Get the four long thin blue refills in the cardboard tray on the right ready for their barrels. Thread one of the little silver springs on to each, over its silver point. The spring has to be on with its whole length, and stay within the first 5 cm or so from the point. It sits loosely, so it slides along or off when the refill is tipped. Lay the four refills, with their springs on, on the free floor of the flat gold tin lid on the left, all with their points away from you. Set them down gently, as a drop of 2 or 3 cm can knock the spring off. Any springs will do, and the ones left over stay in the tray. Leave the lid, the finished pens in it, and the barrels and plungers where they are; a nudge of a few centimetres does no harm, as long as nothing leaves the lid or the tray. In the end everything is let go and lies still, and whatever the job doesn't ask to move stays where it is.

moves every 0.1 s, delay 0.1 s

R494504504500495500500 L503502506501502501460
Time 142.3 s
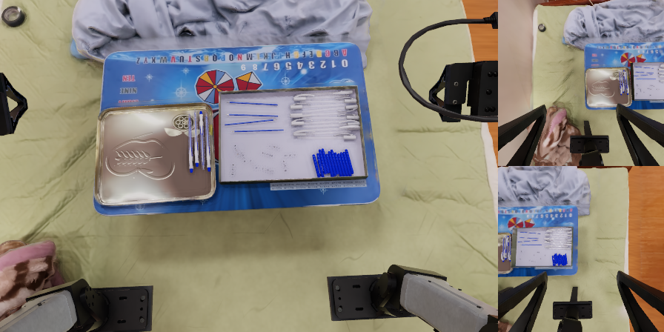C573 R578607309500588547600498505098 L418605299496588548600500507098

R488508507501490500500 L505503511501504502460
R476522510498479498460 L516511521500509502460
R464533512496469496460 L525517529500514503460
R451546515494458492460 L537529537497520504463
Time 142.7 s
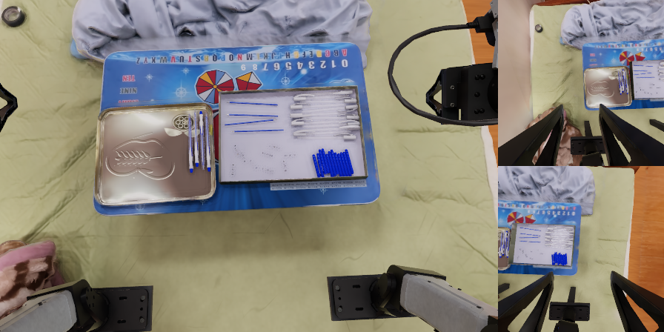C573 R575612310497589545599496515070 L422608302498589546600501502041

R444556518493450489460 L544535541496524505482
R438565521493443485463 L552541546494529506500
R435569521494439483482 L557546548493532507500
R435569520497439481500 L561551548492534509500
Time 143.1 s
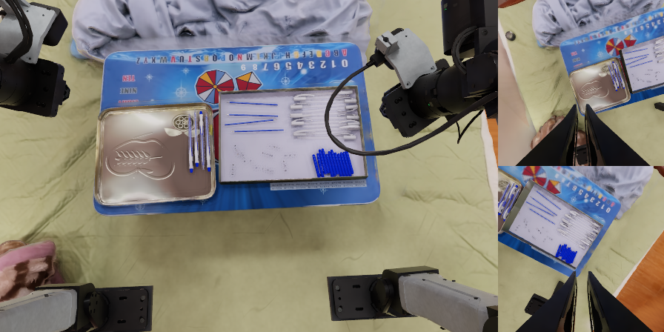C573 R556631313487595530577491563016 L437621314507593536596502474013

R437568518499440481500 L562551548493536511500
R446565512500446484500 L561546548495537511500
R454562507500451486500 L558543547496538511500
R469550500499463489500 L553539543496536511500
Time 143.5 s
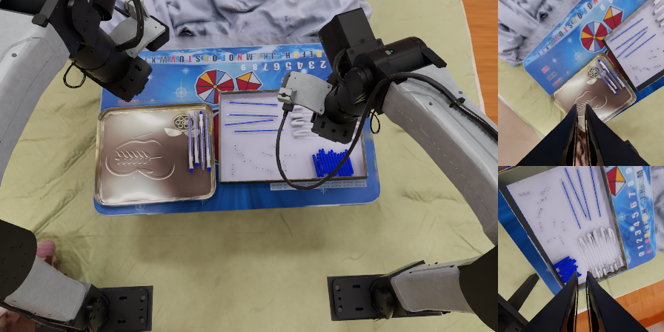C573 R536654316489598518526486596014 L458641328509598519579504439013

R480540495497472492500 L549538538496534511500
R492525494497484495500 L542532530497530510500
R499516493497491497500 L535528524497526509500
R501510493497495498500 L525518518499520506500
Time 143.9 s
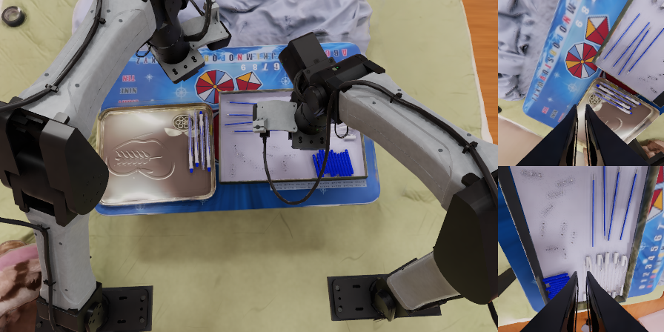C573 R529665316492599514499485599014 L475654343506599513554508416013

R501507493497497498500 L518512515501515504500
R501506493497498498500 L507505506500509503500
R501506492496498498500 L502501501499505502500
R501506492496498498500 L499501498498503502500
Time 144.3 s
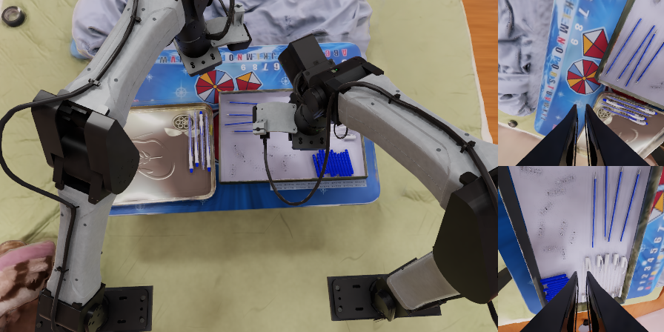C573 R529666316492599515497484599014 L481658349505599515541511410013

R501506491496498498500 L498502497498502502500
R501505491496499498500 L498504497498501502500
R502504492496499498500 L499505497
R502503495 L499504497
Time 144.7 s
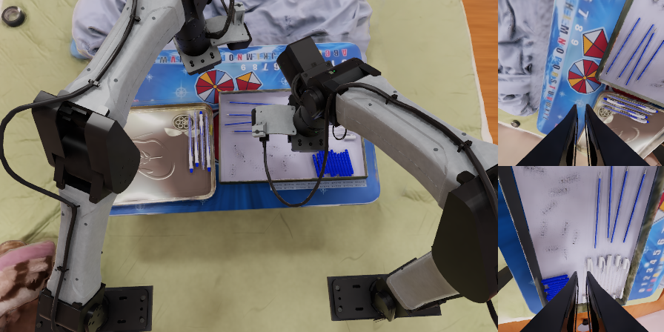C573 R529667315493599513495487599014 L481658349505599514540511409013

R502501497 L500503498
R500500499
R500499501
R499499501 L501498500
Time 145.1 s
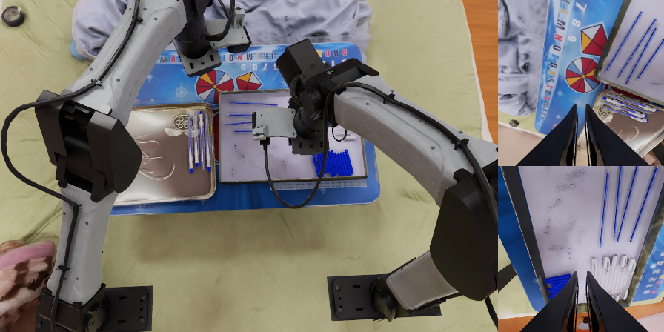C573 R530668314494599511494489599014 L481659349504599513539510409013

R499499502
R499499502
R499499502
R500499502
R499498502
R499498501
R499498501
R499498502
R499498502
R499499501
R500499501
hold
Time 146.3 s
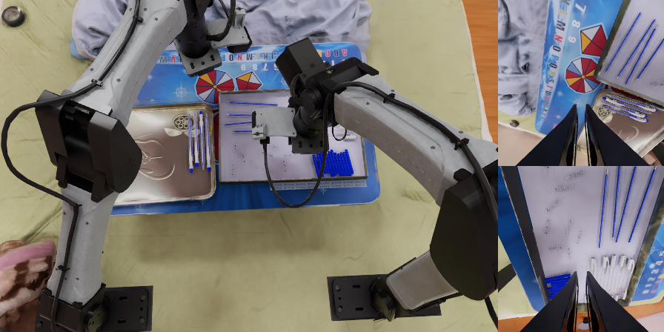C573 R529667314494599511494488599014 L481659349504599513539510409013

hold
R497502500501501501500
R495504500502501502500
R494510495500501501500
R495517489497501500500
R498523486494502498500
R501527487493502497500
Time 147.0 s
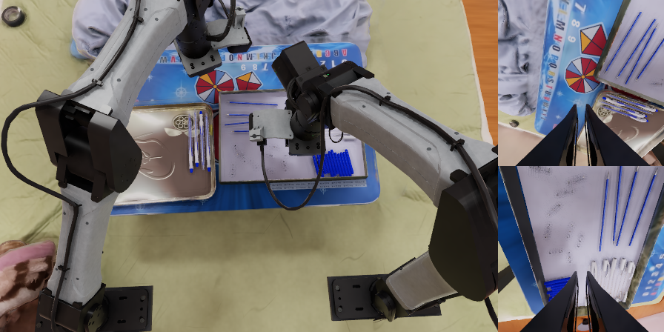C573 R528669313494599511494488599014 L481659349504599513539510409013

R502527490493502496500
R503526490493502496500
R503521492494501497500
R503517493495501498500
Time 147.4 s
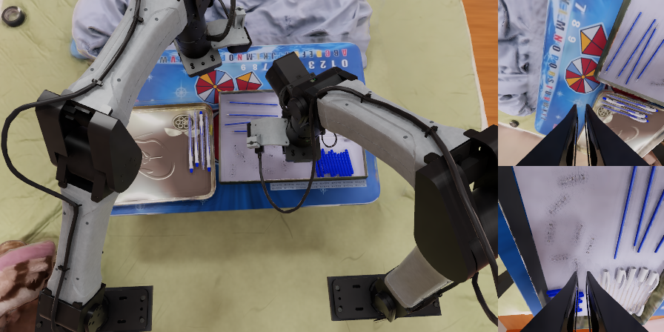C573 R528676311498600504495496600014 L481659349504599513539510409013

R502512494497501499500
R502509495
R502507496
R502507495
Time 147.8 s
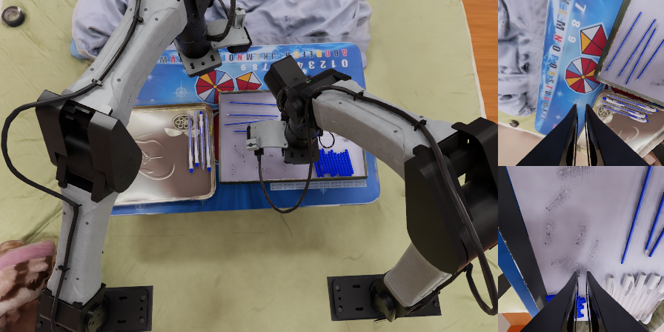C573 R528679310499600502495498600014 L481659349504599513539510409013

R502507494
R503507494
R503507494
R502505495
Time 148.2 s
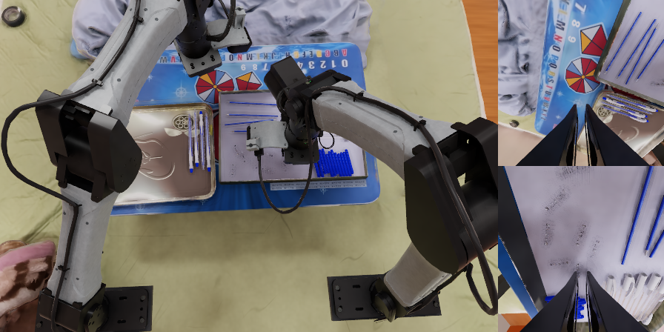C573 R529679310499600502495498600014 L481659349504599513539510409013

R500503497
hold
R500501499
R500502499
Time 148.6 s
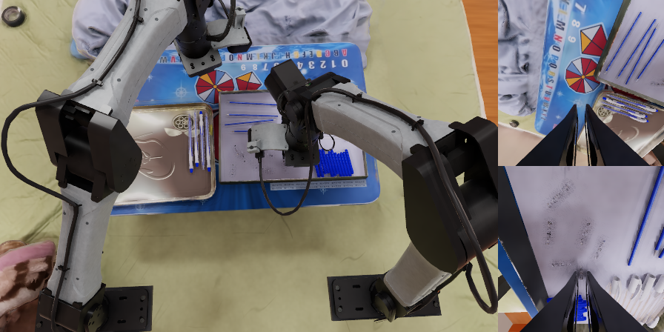C573 R529680309500600501495499600014 L481659349504599513539510409013

R500502499
R500502499
R500502499
R500502499
R500502499
R500502499
R500502499
R500502499
R500502499499500500495
R500502499499500500495
R500502500500500500495
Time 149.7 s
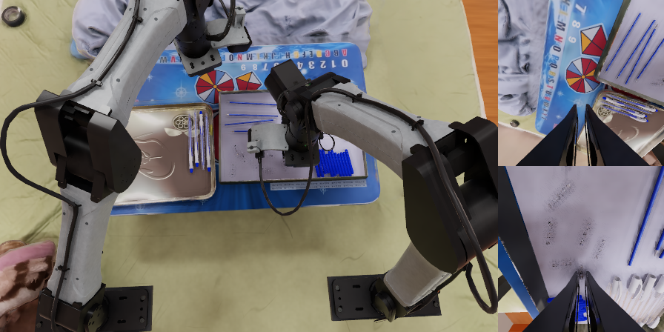C573 R529680309500600501495499600011 L481659349504599513539511409013

R500502500500500499495
R500502500500500499495
R501502500
R501502500
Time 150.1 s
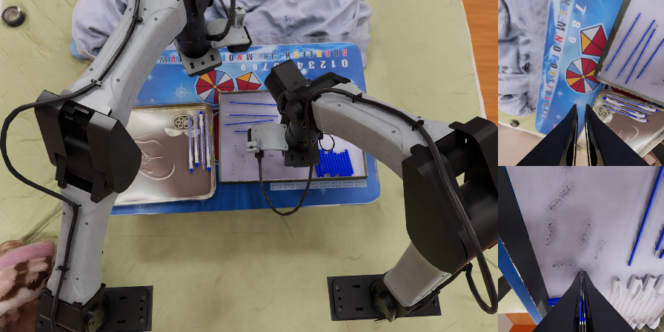C573 R529680309499600501496499600004 L481659349504599513539511409013

R501502500
R501501500500500499509
R501499500
R501487499504499501500
R501476499507499503500
R500458513518500506500
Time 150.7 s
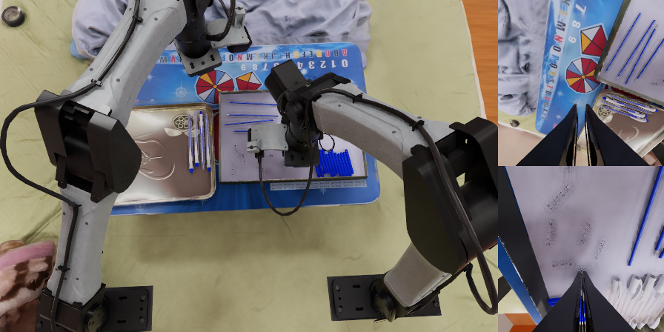C573 R529680309499600501496499600004 L481659349504599513539511409013

R496441531529500509500
R510430554545501511500 L503501496498501500500
R526427569555502511500 L505501492498502501500
R555436572560501506500 L525501475495508502500
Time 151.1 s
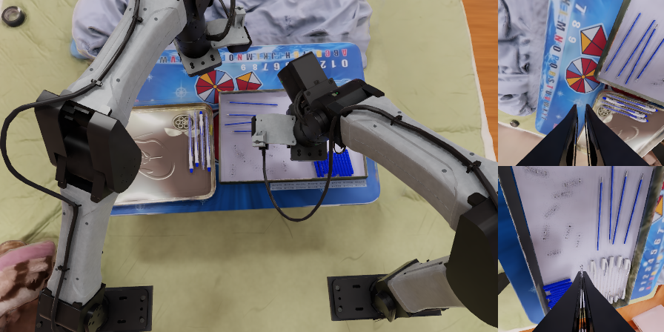C573 R530666315488596527498473596004 L481659349504599513539511409013

R572441574564499502500 L544501458493514503500
R581466557554498493500 L567504453496519502500
R582483542544497487500 L580506456499521500500
R557498525527496486500 L562514471501515499500
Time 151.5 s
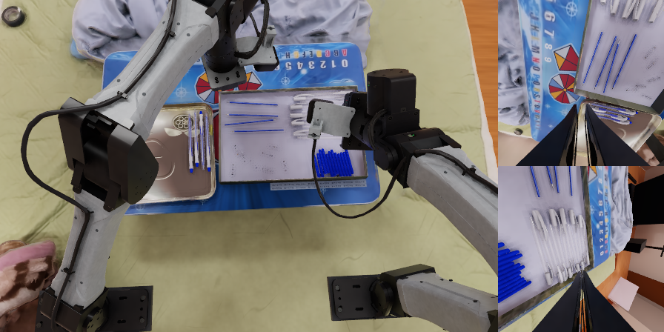C573 R559663329491572569505432573004 L500659336504599510522508403013

R536505515515496488500 L539524487501509498500
R512498514510495492500 L511540496497503501500
R504492512508496495500 L495544500495499503500
R502486512508497497500 L494533500496499503500
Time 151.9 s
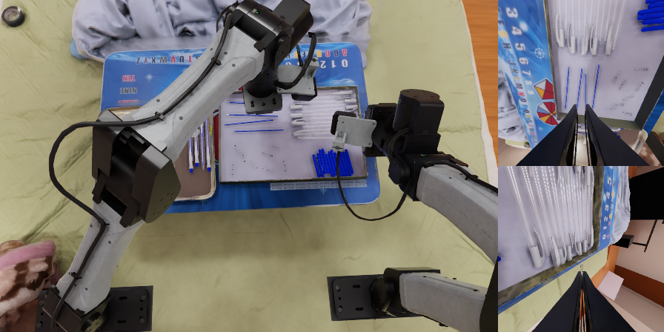C573 R567669330494569572498428569004 L510664331505599509513508401013

R503484511508498498500 L495524499497499502500
R503486510507499498500 L497516500
R503487509506500498500 L498512500
R502488508506500498500 L499506502
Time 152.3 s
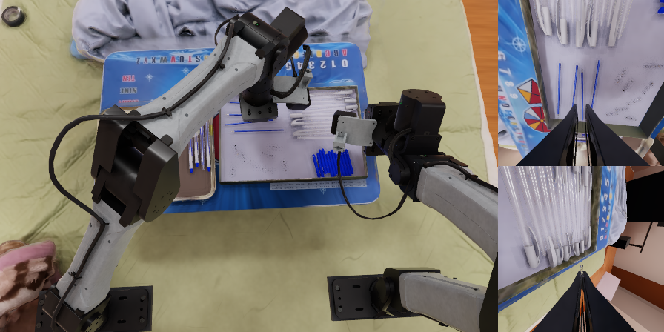C573 R567669331493567574496426567004 L509670329503600506513506401013

R502488508505500498500 L499505503
R502489507505500498500 L499505502
R502491505504500499500 L499505501
R502492505503501499500 L499505501
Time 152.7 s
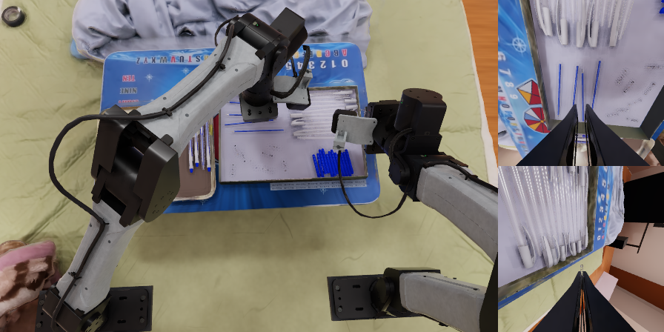C573 R567668332493565575495424565004 L509670330503600506513506401013

R502494503 L499505501
R502495502 L499504501
R502495502 L499504500
R501496502 L500504500
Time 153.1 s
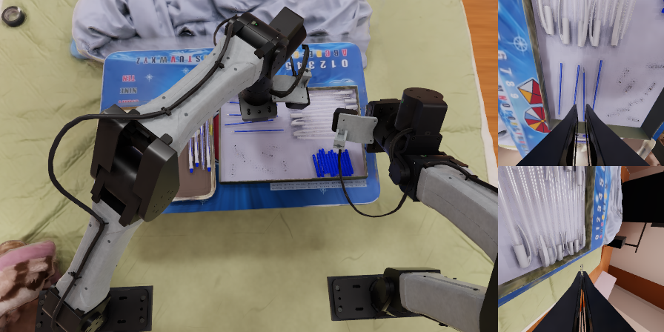C573 R567667332494564576495423564004 L509670330503600507513506401013

R501497502 L500504499
R500498502 L500504499
R500498501 L501504499
L501504499
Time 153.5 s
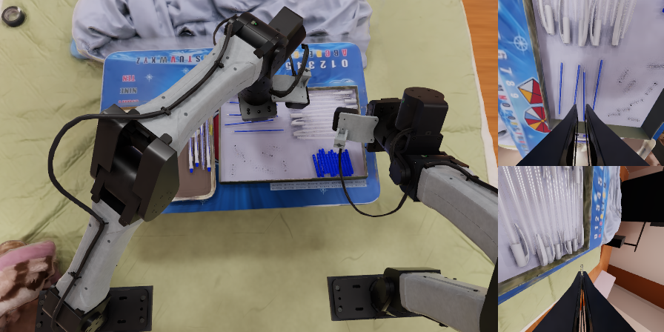C573 R568666333494564577495423563004 L509670330503600507513506401013

L501504499
L501503499
hold
hold
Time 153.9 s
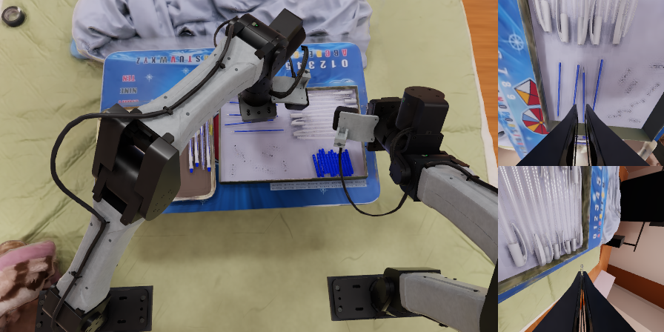C573 R568666333494563577495423563004 L508671330503600506513505401013

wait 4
L502502502501501499500
L504505504
L503512501500501500500
L500518498499502501500
L499522496497502502500
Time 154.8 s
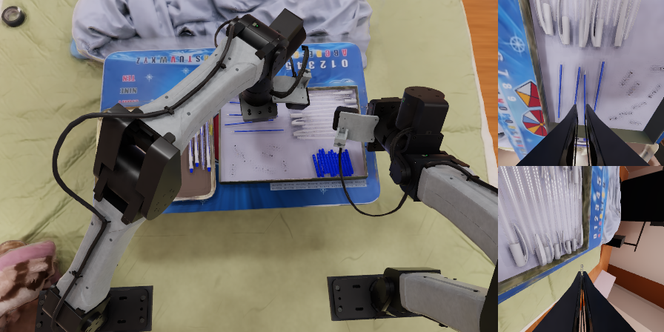C573 R568666333494564577495423564004 L509673331503600506513506401013

L497525495496501503500
L498521496497501503500
L498517496497501502500
L498511497
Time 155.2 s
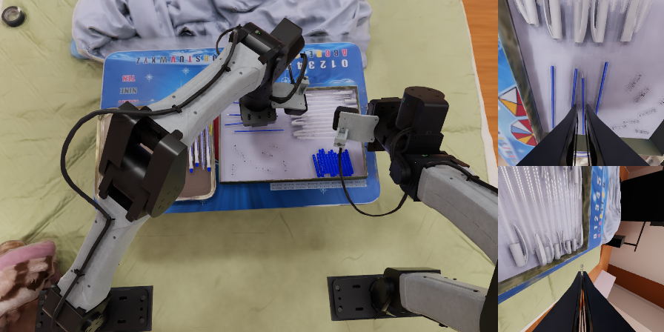C573 R568666333494564577495423564004 L509678330501600503513503401013

L498508498
L499507497
L498507497
L498507497
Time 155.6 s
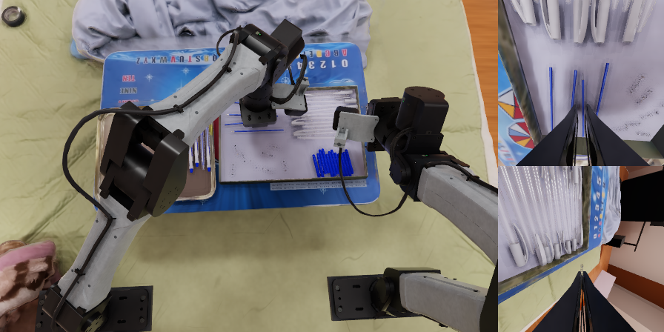C573 R568666333494564577495423564004 L509679330502600503513503401013

L498507497
L498506497
L499504498
L500502499
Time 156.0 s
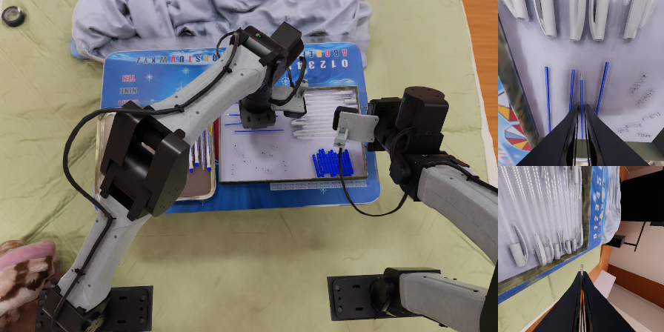C573 R568666333494564577495423564004 L508680329501600502512502401013

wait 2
L499502499500500501495
L499501499500500501495
L499502500500500501495
L499501502
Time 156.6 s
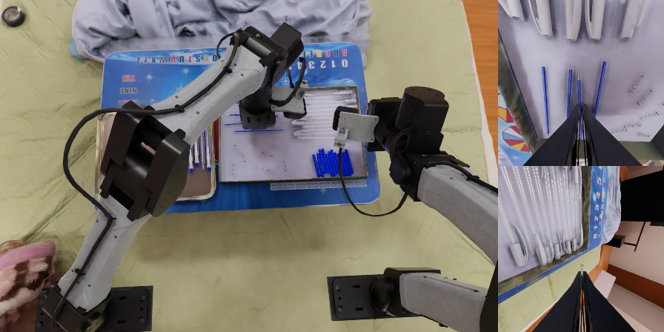C573 R568666333494564577495423564004 L509680329501600501512501401006

L499501502
L499501502
L499501502
L499501502
L499501502501500501496
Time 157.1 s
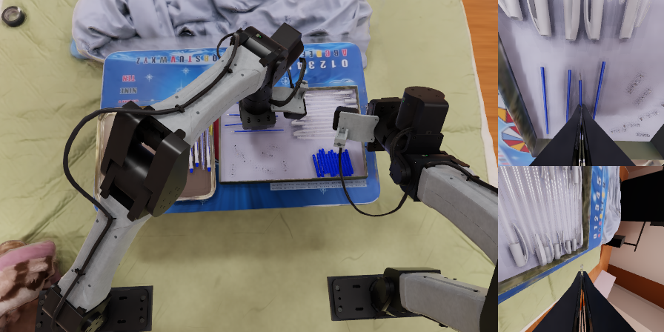C573 R568666333494564577495423564004 L509680329501600501512500401002

L499501502
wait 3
L500499501501500500509
L500498500
L499486500502500499500
L499474499503500498500
L494460487499499497500
L490445475495499497500
R487500497500495500500 L493434463487492493500
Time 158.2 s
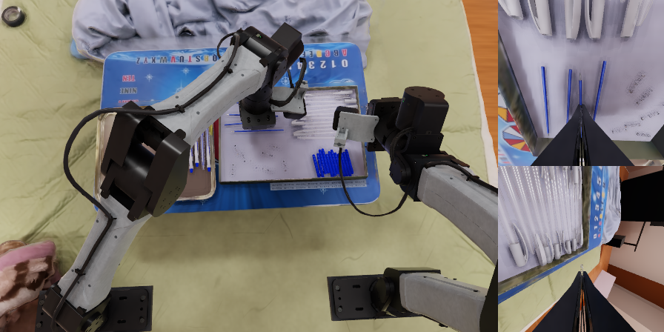C573 R568666333494564577495423564004 L508679328500600500512500401001

R473500494501491500500 L499428454480486489500
R445502486501482500500 L506437457475477484500
R423506478500474500500 L508449460471470481500
R409511470498470499500 L496464463471468485500
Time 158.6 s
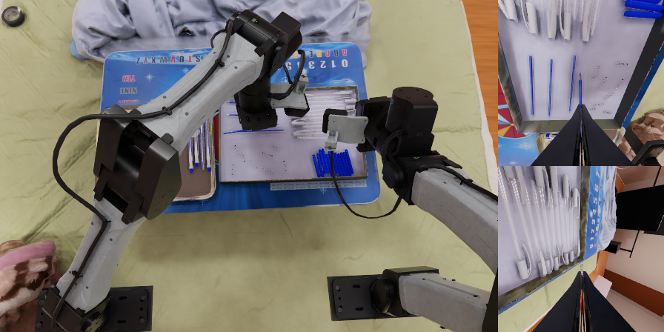C573 R557664331486562577489421561004 L508669320507599485523484404001

R406512467498469499500 L488473464473469489500
R423510471498475498500 L486476468479477494500
R443510476498482498500 L492475476487484495500
R469508487498491498500 L501472485494490494500
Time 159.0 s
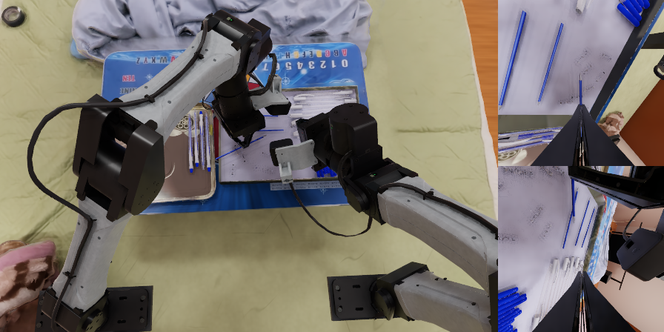C573 R528665320461562568469422554004 L503670311518592464546460421001

R484504495499497499500 L503471489497494494500
R493501499 L504469493500496493500
R497503500 L504469495501496493500
R499504500 L504469495501497493500
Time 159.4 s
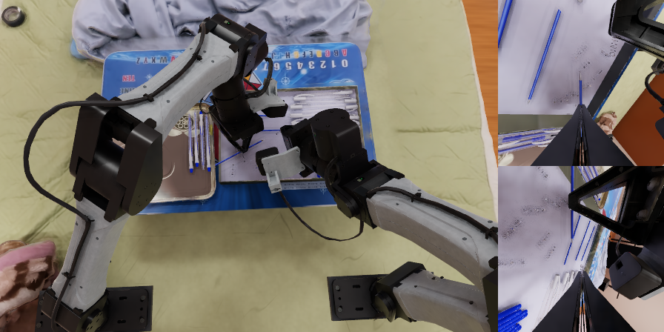C573 R522665318457563565465422552004 L503671309519590461549457424001

R499504500 L503470495501497493500
R499505499 L503472496501498494500
R500505499 L501480496500498496500
R500506499 L500489497
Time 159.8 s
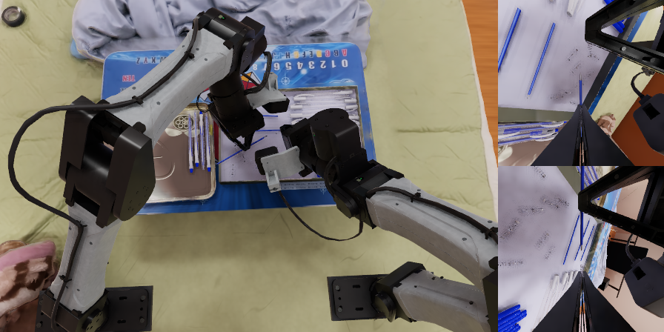C573 R522665318458563566466422552004 L504665308525590463548456424001

R500504499 L498498497
R500503499 L498502498
L498502499
L499502499
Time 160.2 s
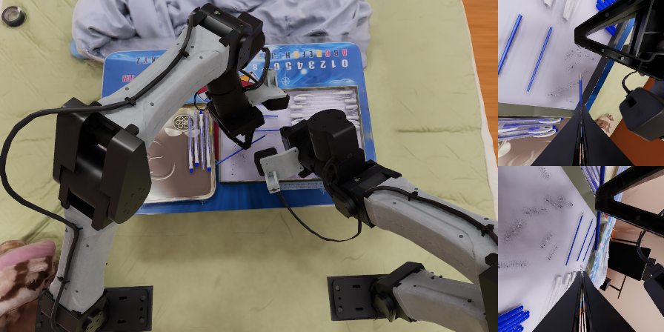C573 R522666318458564565465423553004 L504662308526589463548454425001

L499502500
L499503500
L500502500
L500502501
L500502501
L500502501
L500502501
L500502501
L500502501
L500502501
L500502501
L500502501
hold
L500502501
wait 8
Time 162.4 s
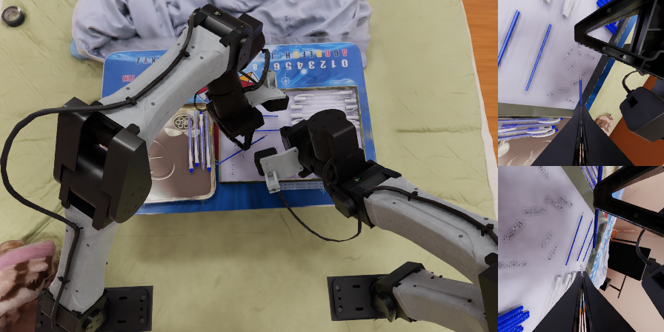C573 R522666318458564565465423553004 L504663307526589462549454426001

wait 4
R498498500
R495496500499499501500
R493494500
R491492500
R490490500
R491490500
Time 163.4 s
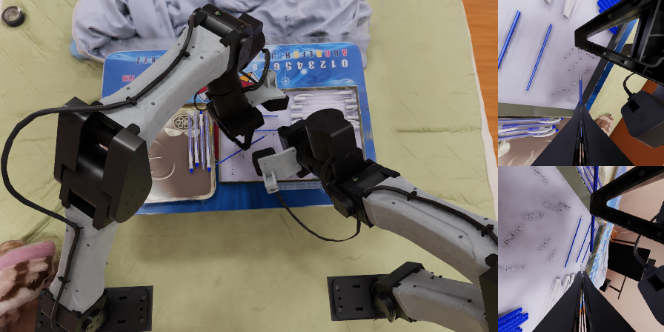C573 R520665318457564564465423553004 L504663308526589462549454426001

R495492501
R498494501
R500495502
R500495502
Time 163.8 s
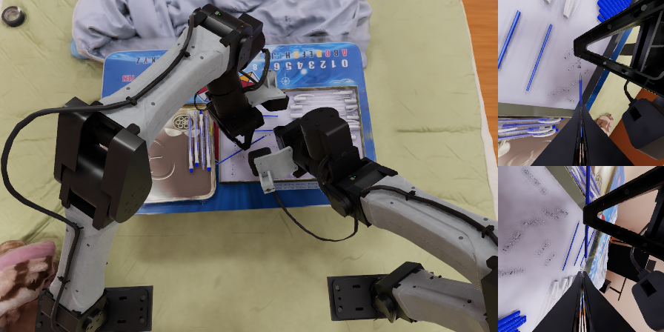C573 R519665317457564563465423554004 L504663308526589462549454426001

R500494502
R500494502
R499495502
R499495501
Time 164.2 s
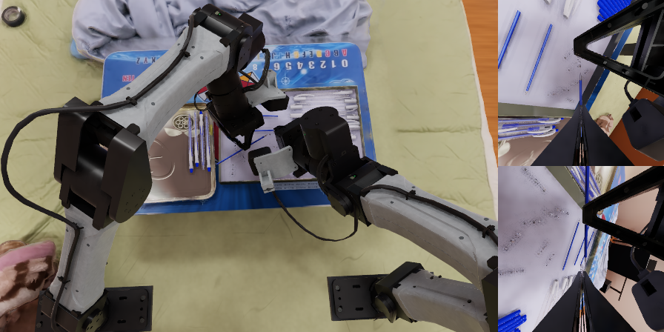C573 R519664318457564563465424554004 L504663308526589462549454426001

R499496501
R500497500
R500498500
hold
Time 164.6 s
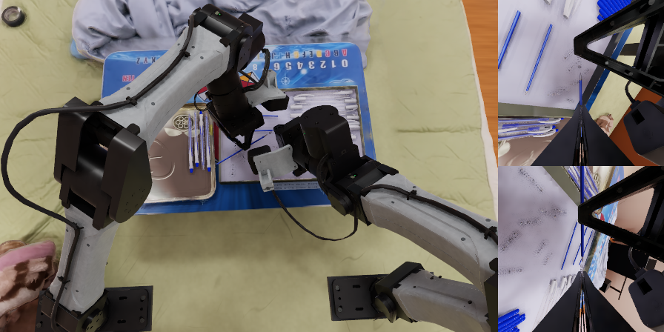C573 R519664318458564564465423554004 L504663308526589462549454426001

hold
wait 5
R494500497
R489500494
R490500494
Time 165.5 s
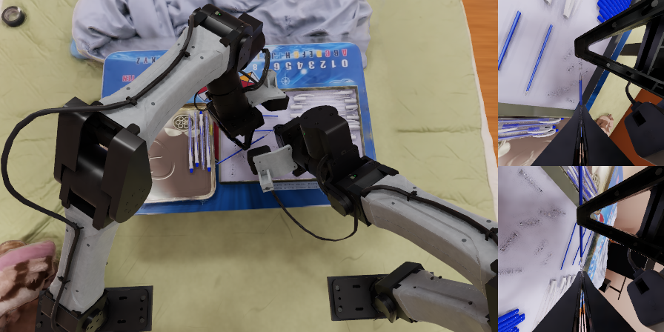C573 R518663317457564564465423554004 L504663308526589462549454426001

R496500498
hold
hold
hold
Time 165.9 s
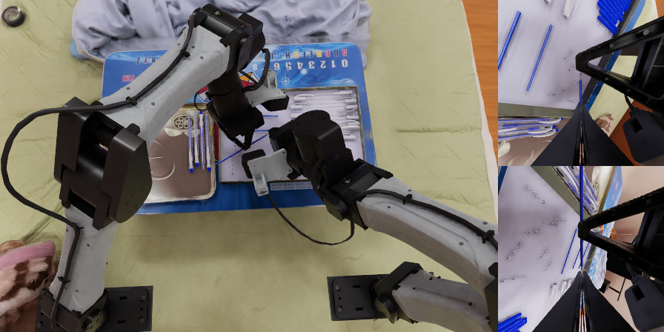C573 R516663316457564564465423553004 L504663308526589462549454426001

R497500499
R495500498
R492500496
R490500496
